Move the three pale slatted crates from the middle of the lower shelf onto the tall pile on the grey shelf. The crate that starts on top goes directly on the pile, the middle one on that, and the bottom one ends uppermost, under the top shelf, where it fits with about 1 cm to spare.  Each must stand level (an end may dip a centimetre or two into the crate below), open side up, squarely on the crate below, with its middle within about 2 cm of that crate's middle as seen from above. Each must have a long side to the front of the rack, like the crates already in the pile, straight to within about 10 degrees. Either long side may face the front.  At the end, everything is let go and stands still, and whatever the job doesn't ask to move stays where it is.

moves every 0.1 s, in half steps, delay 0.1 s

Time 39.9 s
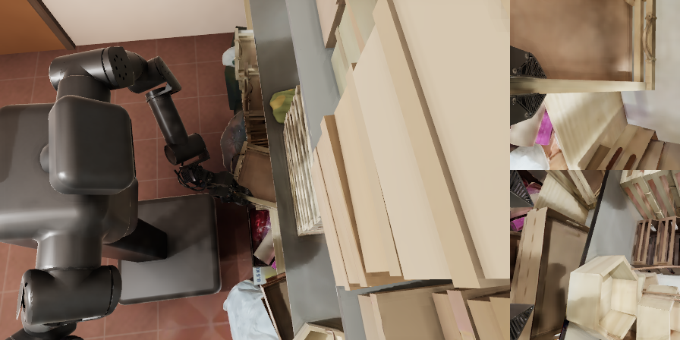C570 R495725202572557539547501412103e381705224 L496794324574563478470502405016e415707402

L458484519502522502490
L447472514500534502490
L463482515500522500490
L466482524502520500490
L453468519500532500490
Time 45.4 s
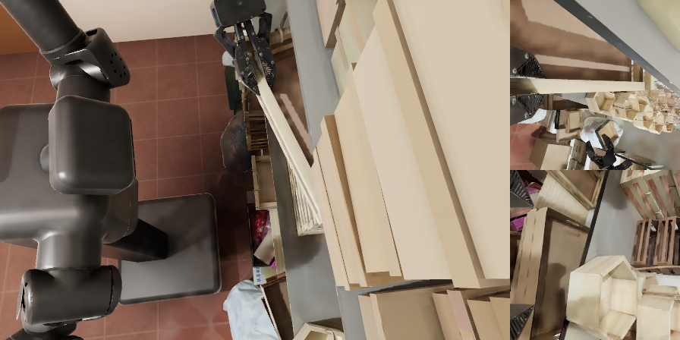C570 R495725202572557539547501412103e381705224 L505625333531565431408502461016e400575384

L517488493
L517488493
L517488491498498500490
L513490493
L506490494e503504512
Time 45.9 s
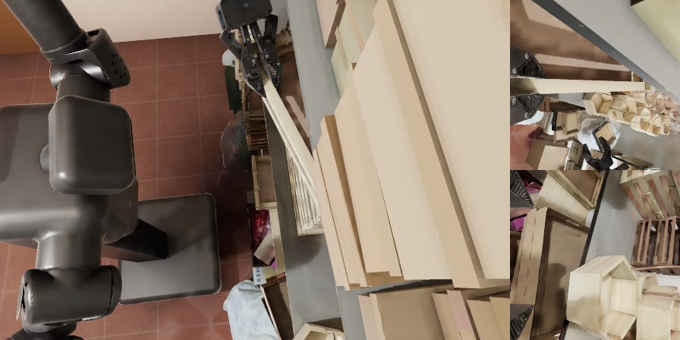C570 R495725202572557539547501412103e381705224 L508625332532565431408502460016e402575384

L504490496e501506516
L504486496
L504488498
L504488498
L502492498
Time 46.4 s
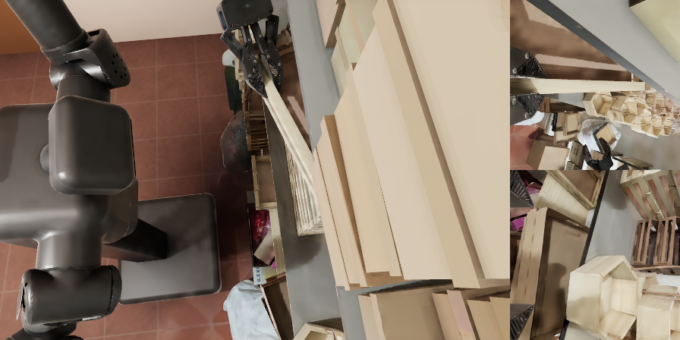C570 R495725202572557539547501412103e381705224 L508624332532565431409502459016e403575386

L502494498
L502496498
hold
hold
hold
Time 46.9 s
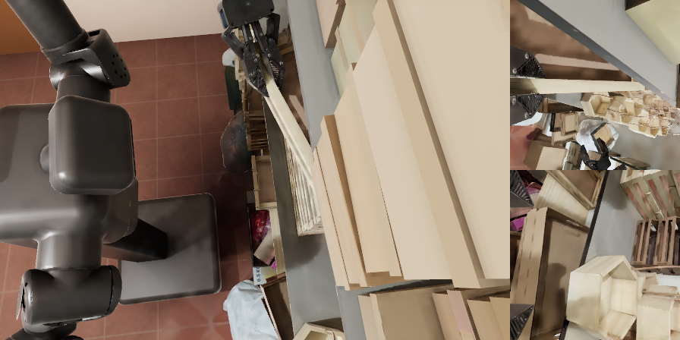C570 R495725202572557539547501412103e381705224 L509624331532564431409502459016e403575386

L504510498498498502490
L510522499496496506490
L508530501498498506490
L504530502
L502518502500500500523
L500508502500500500523
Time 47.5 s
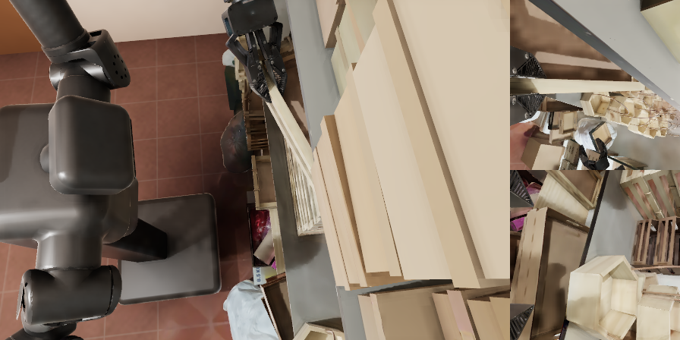C570 R495725202572557539547501412103e381705224 L510628331532563429409499458017e405575387

L498506504500498502519
L498508504502498502507
L498510506
L498512506
L498510504
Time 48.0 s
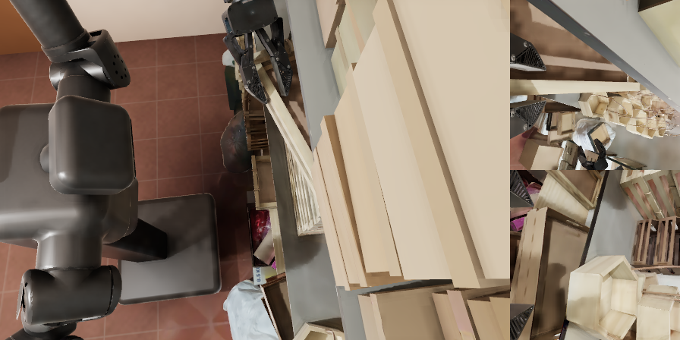C570 R495725202572557539547501412103e381705224 L510627331532563429409500458037e405575387

L500506502
L493492514
L488478523
L481458537
L477448546e470512522
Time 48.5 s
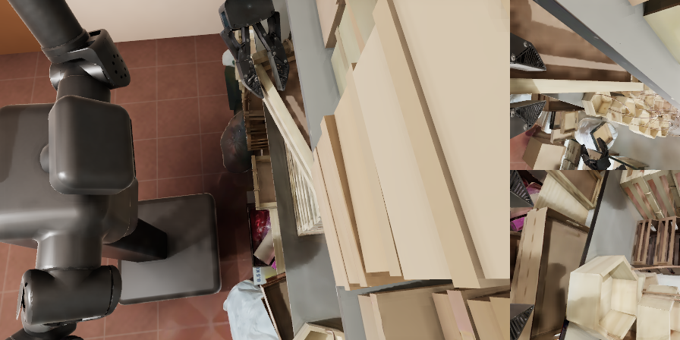C570 R495725202572557539547501412103e381705224 L508626334531564430409499458037e403576388

L476440552e470514524
L474436550
L456456523490496493500
L440474496483490487500
L447486488485494489500
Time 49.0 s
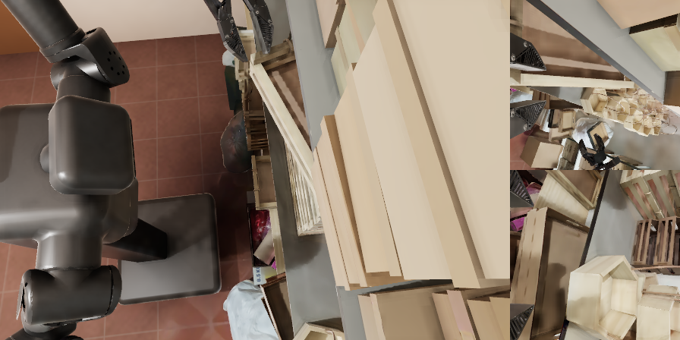C570 R495725202572557539547501412103e381705224 L500615344535560428410499455037e393580392

L452500474481494487500
L453516460475488484500
L458514469483494489500
L484522471483494487500e469554544
L506536470479490486500e486554555
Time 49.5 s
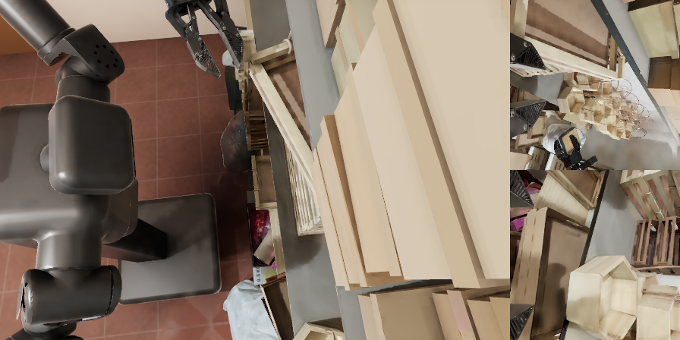C570 R495725202572557539547501412103e381705224 L491617338548544424415502448037e376591399

L497542466479496490500
L495520480488498495500
L499518484492498495500
L505518484490496493500
L501524482490498497500
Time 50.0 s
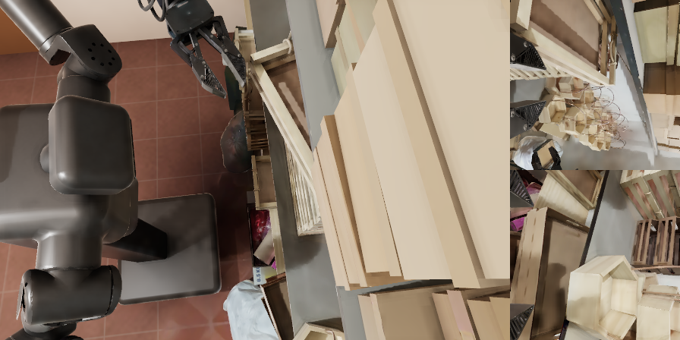C570 R495725202572557539547501412103e381705224 L492623333555531423418502443037e374599407

L501516486492498497500
L501514488494498496500
L501512490494498496500e510522525
L501510492494500498500e510522525
L501506490494500498500
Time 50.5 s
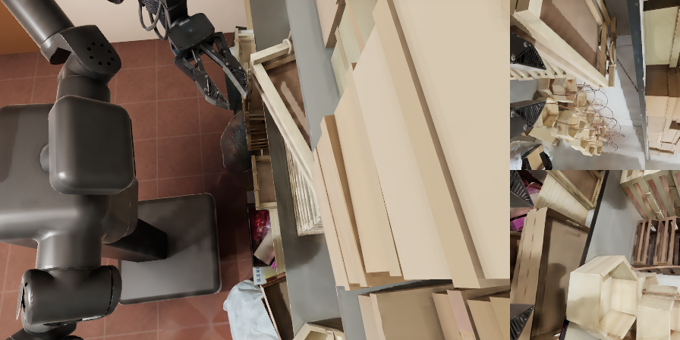C570 R495725202572557539547501412103e381705224 L493629330558524423420501440037e376604412

L503508492
L501510492496500500500
L500504494
L498502496e503510510
Le501510508
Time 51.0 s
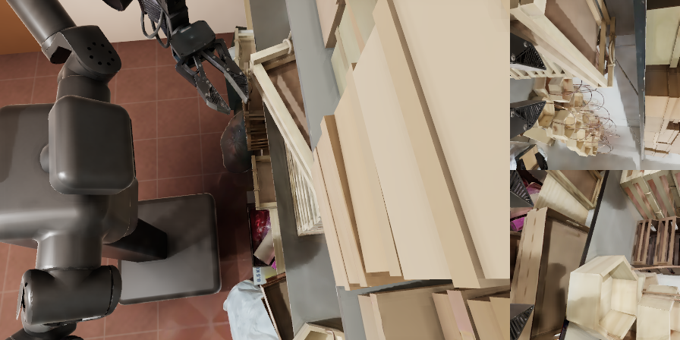C570 R495725202572557539547501412103e381705224 L494630329559522422421500439037e377606415

hold
hold
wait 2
L516500505
L531502512
L539502519496498498500
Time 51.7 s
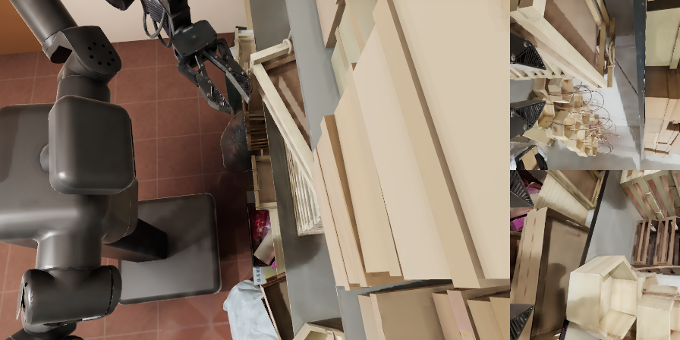C570 R495725202572557539547501412103e381705224 L495630329559521422420500439037e379607417

L542502523494496498500
L544504529494496498500
L546504531494494498500e534524527
L546502531492494497500e534526527
L544500529492494497500
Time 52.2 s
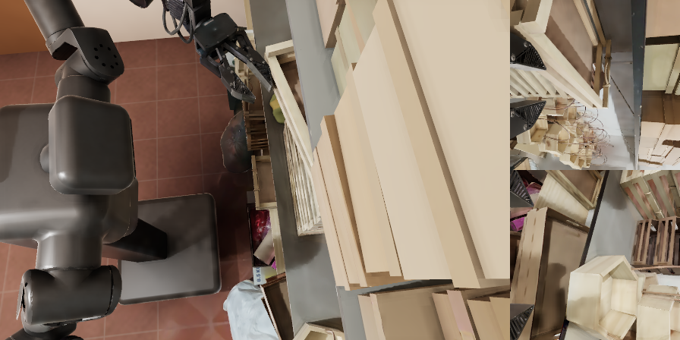C570 R495725202572557539547501412103e381705224 L506630336563516424423501437037e388610422

L546502529494494498500
L546502527494494496500
L544500523494494496500
L539502519494496498500
L527500514
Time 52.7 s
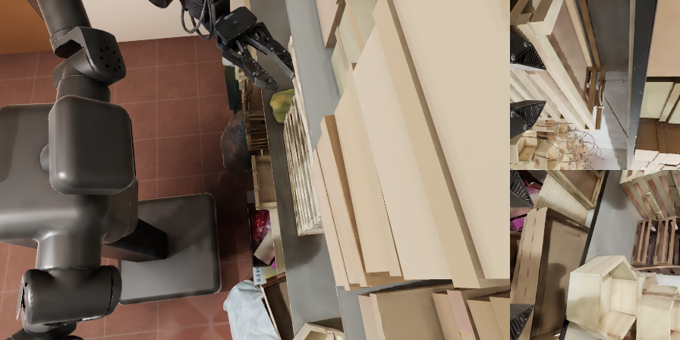C570 R495725202572557539547501412103e381705224 L517630343567510426426501433037e396615426

L523500512496498498500
L521500510496496498500e517522511
L520502507
L514498505
L512498505498500498500
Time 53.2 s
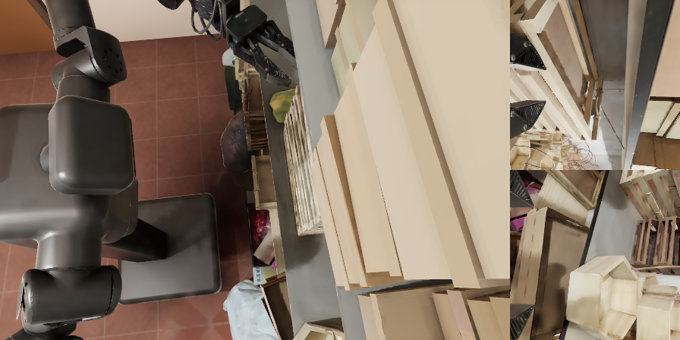C570 R495725202572557539547501412103e381705224 L522630345569507428428500431037e400619429

L512500505
L512500505498498500500
L512500505
L510500505
L506500502
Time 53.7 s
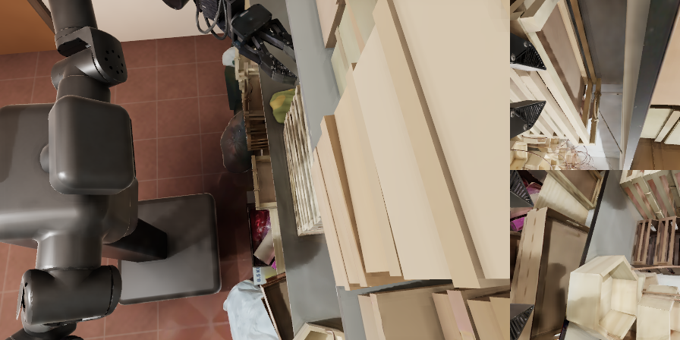C570 R495725202572557539547501412103e381705224 L525630346569506428428500431037e402621430

hold
hold
hold
L488514501500498500518
L476526502500496502518
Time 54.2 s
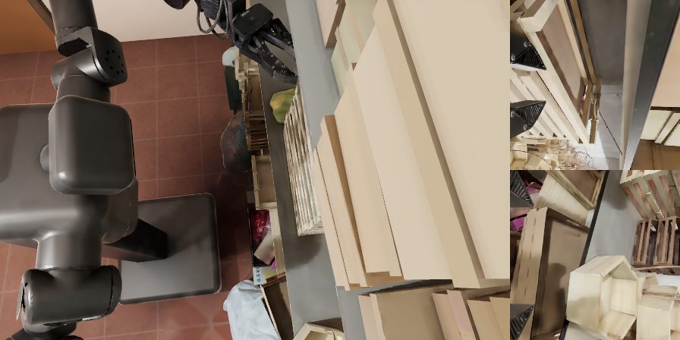C570 R495725202572557539547501412103e381705224 L525630346569506428428500431037e403621430

L458538499502496504513
L448542500502494504505
L462532501
L464532501502496502500
L456542501504494504500
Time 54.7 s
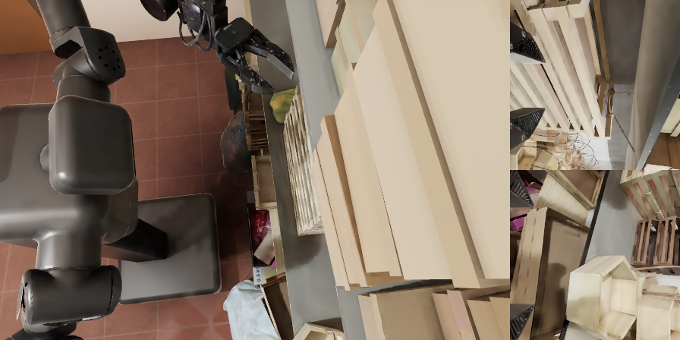C570 R495725202572557539547501412103e381705224 L517639347572508431431498428054e394617427

L446552500504494506500
L468530502
L472534504500496504500
L462546503502494504500
L456560501501492508500
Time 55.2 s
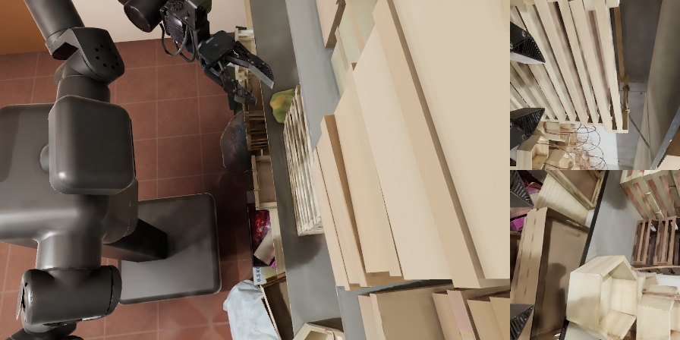C570 R495725202572557539547501412103e381705224 L506650347575512434434498425054e387612423

L472536502500494506500
L476540502500494506500
L472554502504492506500
L466566501501492510500
L478542500500496506500
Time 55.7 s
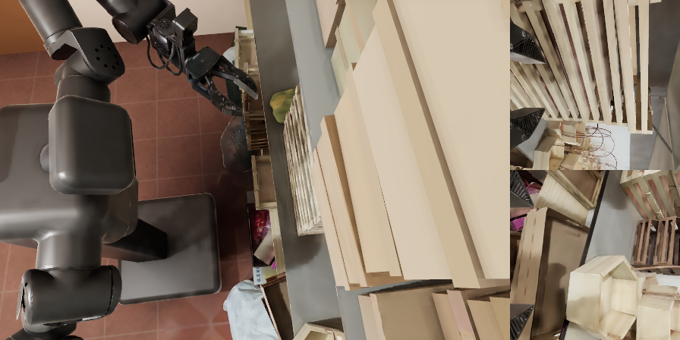C570 R495725202572557539547501412103e381705224 L498663348578517440439497421054e384611421

L484546503500494506500
L482558503502492506500
L478570500499492510500
L486544497497496508500
L492546499497494508500
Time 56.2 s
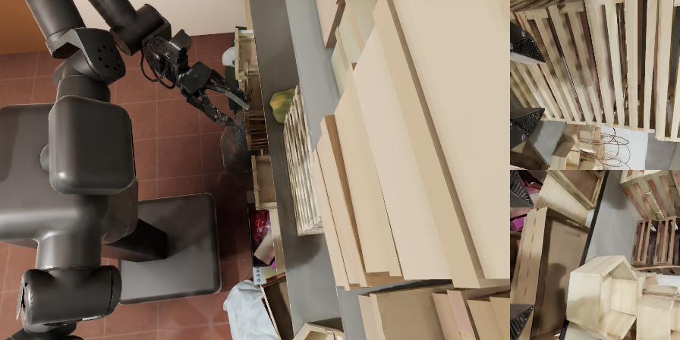C570 R495725202572557539547501412103e381705224 L494677348580522445444495417054e386616424

L492564503501492508500
L490576501501492510500
L494548500500494506500
L494548500500494506500
L494562502501492508500
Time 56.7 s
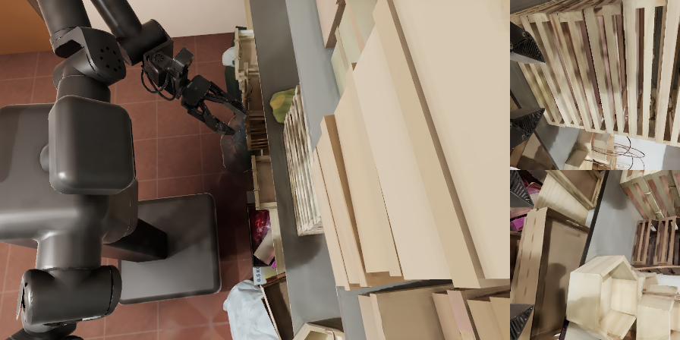C570 R495725202572557539547501412103e381705224 L492690349582528451450494413054e391624429

L492574501501492510500
L494546498500496506500
L494548498500496506500
L494562500501492508500
L490576497501492510500
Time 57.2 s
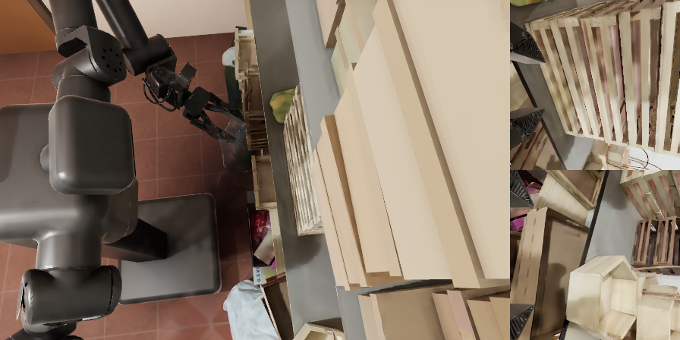C570 R495725202572557539547501412103e381705224 L492705351584533457457493410054e396634432

L492546493500496506500
L494548494500494506500
L494562496501492508500
L491576491501492510500
L493546491502494506500
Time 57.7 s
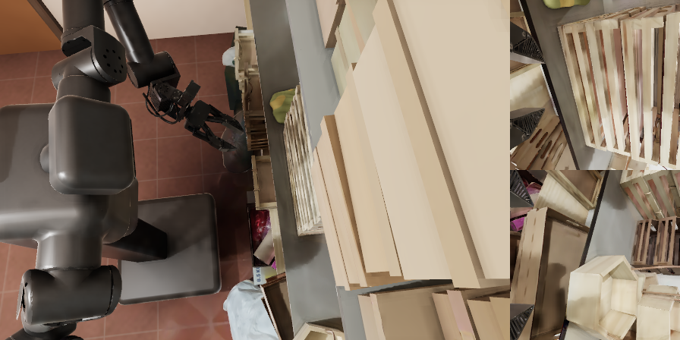C570 R495725202572557539547501412103e381705224 L490721351584540464464492407054e402647434

L493548489502494506500
L493560489501492508500
L489574485501492510500
L493546487500496506500
L493546485500496506500
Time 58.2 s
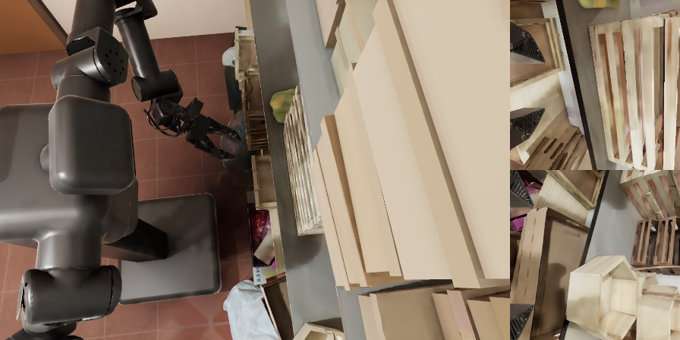C570 R495725202572557539547501412103e381705224 L489735349584546471471493405054e406660433

L495560488501492508500
L491574479501490510500
L493546483500494506500
L491546481500494506500
L493560483503492508500
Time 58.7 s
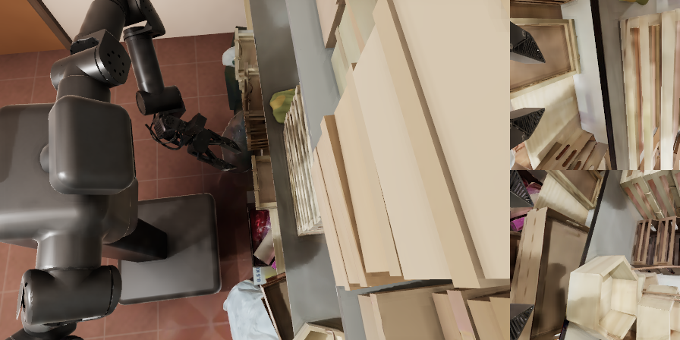C570 R495725202572557539547501412103e381705224 L488749347583551478478493403054e410673429

L490572475503492510500
L493544481500494506500e497542480
L493544479499494508500e494544475
L491560479501490510500
L490568471501490510500
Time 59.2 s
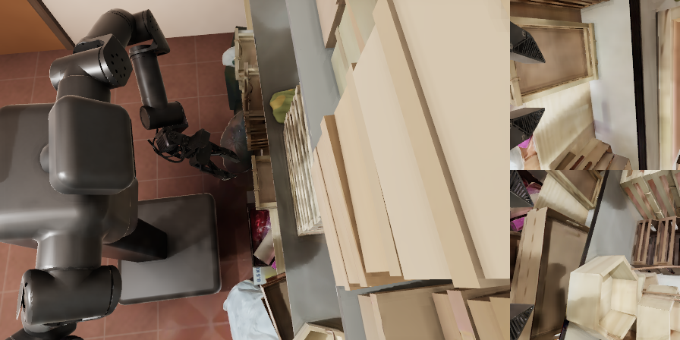C570 R495725202572557539547501412103e381705224 L487763343581557485486494401054e411685423

L494542477502494506500
L495542480502494506500
L496558478501490508500
L492568471501490508500
L496542478500494504500
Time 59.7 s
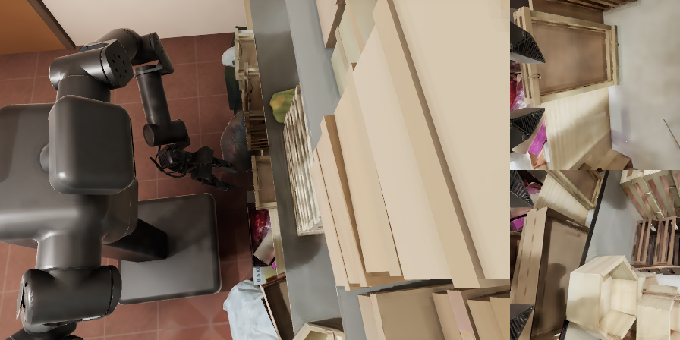C570 R495725202572557539547501412103e381705224 L485778338577563493494496400054e412696414

L495542480502492506500
L495556480503490508500
L494562471501490508500e488544447
L495542480500494506500e487530463
L493536481500494506500
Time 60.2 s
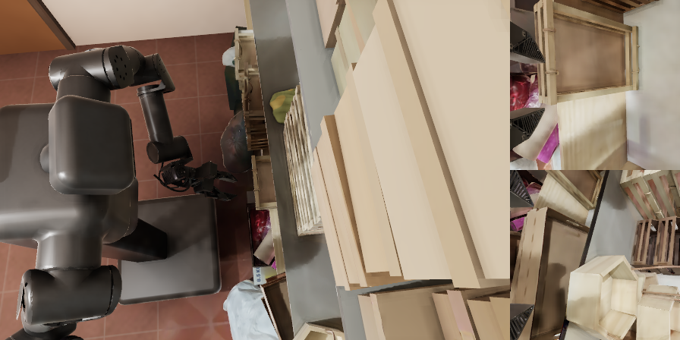C570 R495725202572557539547501412103e381705224 L484790334574567500501499400054e412705404

L495536486502494506500
L497532484500494504500
L499524488500496504500
L497520492
L501516492500498502500
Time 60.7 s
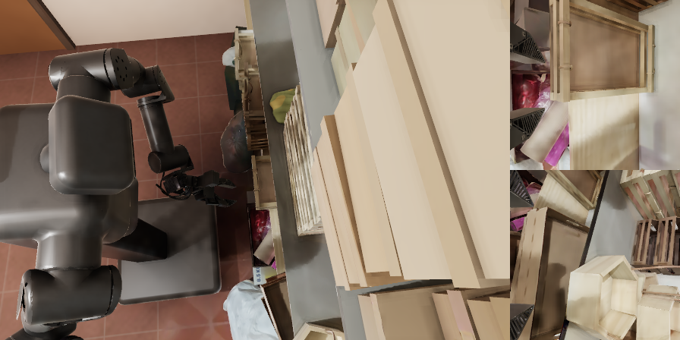C570 R495725202572557539547501412103e381705224 L482799330571571504506499400054e411711397

L500514494
L501510492500496502500
L498510494
L500510494
L500510496
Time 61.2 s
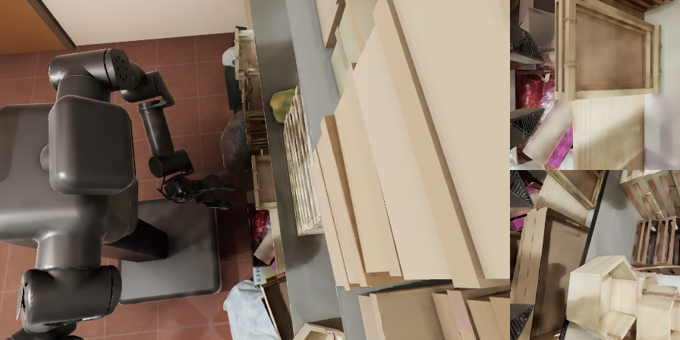C570 R495725202572557539547501412103e381705224 L482802329570572505508500400054e411712394

L500506496
hold
hold
L502498498
L502498498
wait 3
L518502497500498500500
L534504495
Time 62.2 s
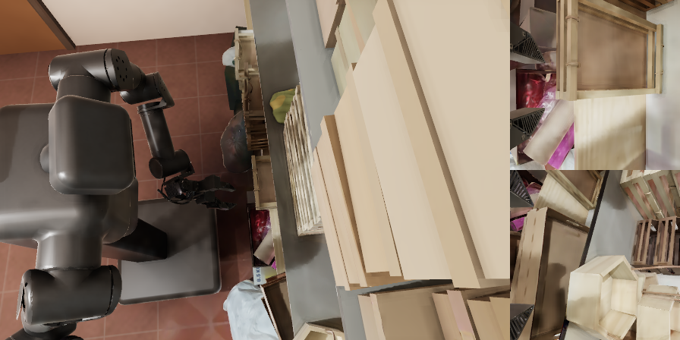C570 R495725202572557539547501412103e381705224 L482804329569572506508500400054e412713393

L559506492
L573508493
L558502496
L557506494
L563516493
